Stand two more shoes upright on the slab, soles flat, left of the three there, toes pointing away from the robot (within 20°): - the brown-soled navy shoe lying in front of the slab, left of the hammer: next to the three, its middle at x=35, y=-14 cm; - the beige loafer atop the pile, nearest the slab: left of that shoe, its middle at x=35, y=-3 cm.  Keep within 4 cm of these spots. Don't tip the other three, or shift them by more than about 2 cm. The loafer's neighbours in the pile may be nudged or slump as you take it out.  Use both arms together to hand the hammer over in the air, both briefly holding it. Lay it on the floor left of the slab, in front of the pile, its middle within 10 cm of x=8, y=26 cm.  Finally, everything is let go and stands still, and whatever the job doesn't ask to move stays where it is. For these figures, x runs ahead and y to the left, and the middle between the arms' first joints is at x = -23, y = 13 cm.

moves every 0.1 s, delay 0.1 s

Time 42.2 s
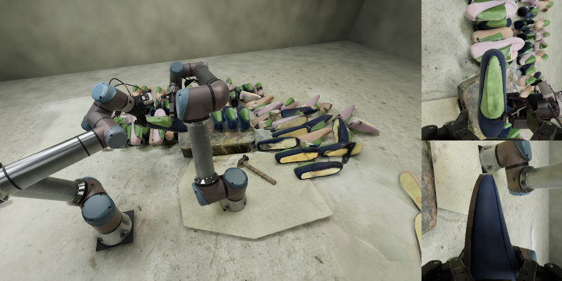C543 R449672467499558419496419442068 L429646451530576557506438579087

R498499499
hold
hold
hold
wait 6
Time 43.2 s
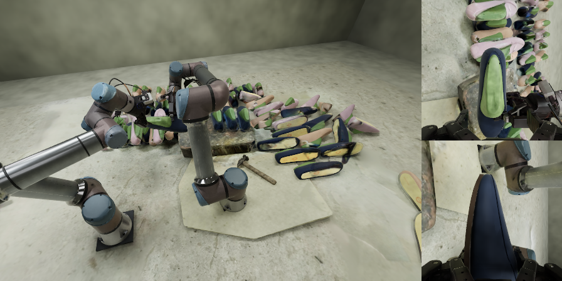C543 R449672466499558418496419442068 L429646451530576557506438579087

L502504502500500500480
L504508505500501500480
L510519512500501499480
L514530518
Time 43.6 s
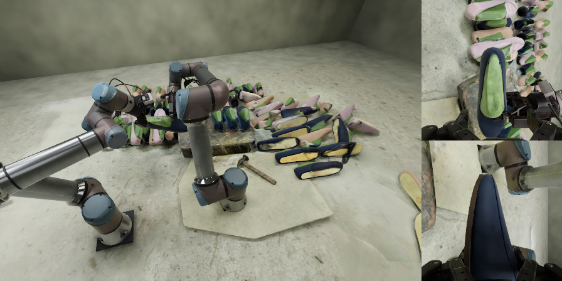C543 R449672466499558418496419442068 L430647451531576557506438578080

L516536523500501499488
L517539526
L516538526
L516537526
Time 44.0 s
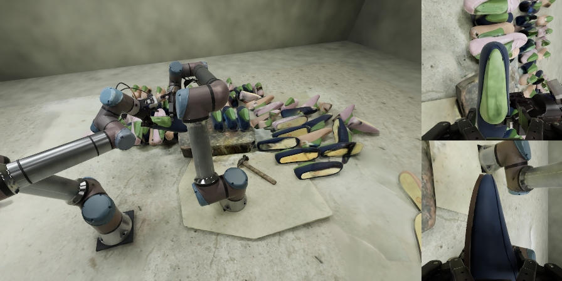C543 R449672466499558418496419442067 L434656457532576557506438578067

L513530522
L510525518
L506517512
L503510507
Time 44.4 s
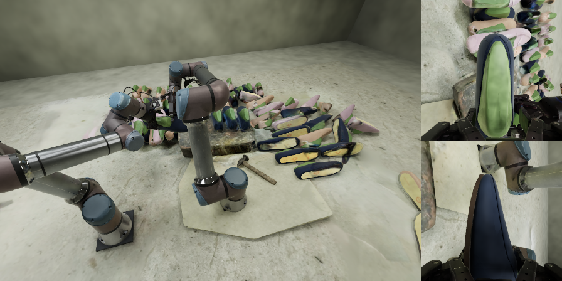C543 R449672466499558418496419442067 L437663462532576557506438578068

L501506504
L500503502
L500502501
hold
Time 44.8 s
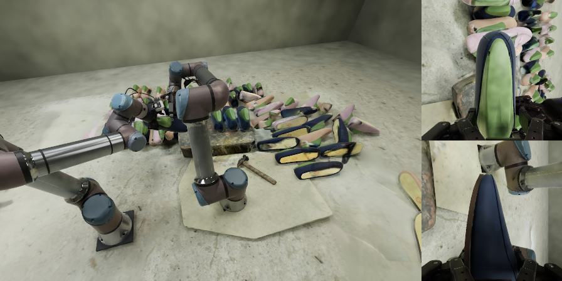C543 R449672466499558419496419442067 L437664463532576557506438578068

L500501501500500500460
L500501501500500500460
L500500500500500500460
hold
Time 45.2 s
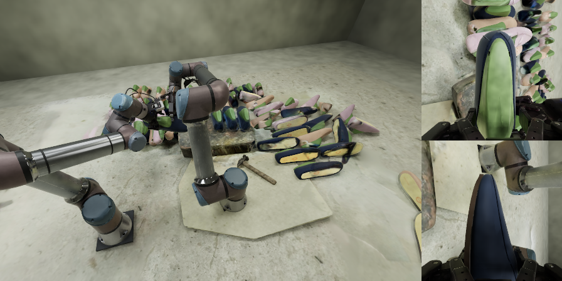C543 R449672466499558419496419442068 L437664463532576557506438578060

L500500500500500500460
L500500500500500500460
L500500500500500500469
L499499500500500500472
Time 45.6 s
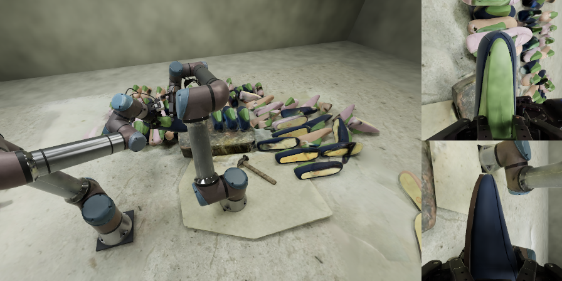C543 R449672466499558419496419442068 L437664463532576557506438579025

L500499500500500500475
L500499500500500500476
L500499500500500500476
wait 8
R500500500500500500520
R500500500500500500520
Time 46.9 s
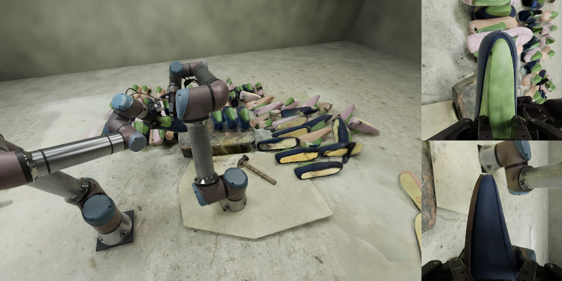C543 R449672466499558419496419442068 L437664463532576557506439579024

R500500500500500500520
R500500500500500500520
R500500500500500500517
hold
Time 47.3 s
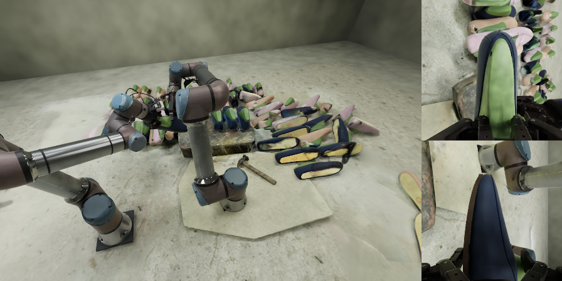C543 R449672466499558418496418442087 L437664463532576557506439579024

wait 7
R500497506
R500493511
R500482526
R501473539
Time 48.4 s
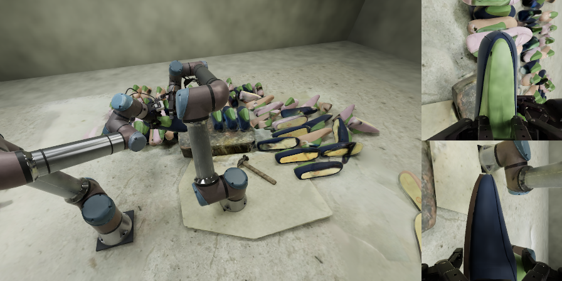C543 R449671468499558419496419442087 L437664463532576557506438578024

R506465550501500499500
R512461557502501498500
R530466551504502496500 L502501503499497499490
R546473544506504493500 L505502506498494498490
